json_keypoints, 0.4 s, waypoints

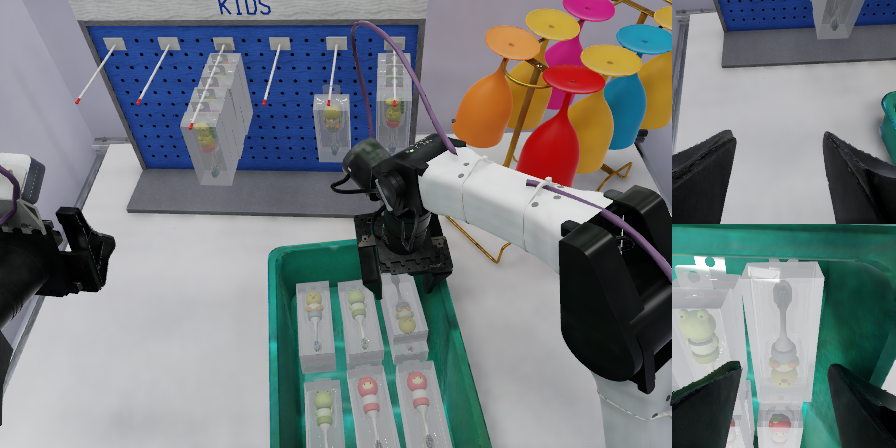R 321 -63 92, 22 1 -98, 14 -99 2, 62. L 267 327 275, 96 -10 -25, -11 -99 1, 66. Camera -122 -4 751, 65 5 -76, 2 -100 -4
{"right": {"points": [294.8, -64.4, 209.1, 315.3, -21.8, 91.4, 326.5, -103.5, 92.6]}, "left": {"points": [151.9, 339.1, 304.9, 262.8, 284.0, 274.8, 271.8, 369.4, 274.2]}}

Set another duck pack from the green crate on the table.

{"right": {"points": [296.4, -67.9, 173.6, 315.6, -23.3, 56.2, 329.3, -105.3, 56.7]}, "left": {"points": [151.9, 339.1, 305.0, 262.8, 284.1, 275.0, 271.9, 369.2, 274.4]}}
